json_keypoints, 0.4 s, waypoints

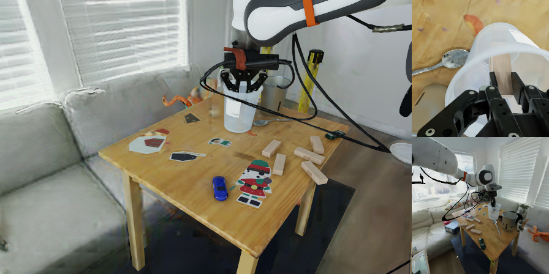R 657 -86 100, 8 -14 -99, 87 50 0, 24. Camera 323 605 420, 48 -71 -52, -83 -56 0
{"arm": {"points": [647.1, -68.9, 218.4, 638.0, -97.0, 100.1, 675.8, -75.2, 100.0]}}

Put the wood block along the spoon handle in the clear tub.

{"arm": {"points": [647.6, -69.0, 220.1, 648.9, -91.7, 101.9, 666.3, -81.7, 101.9]}}
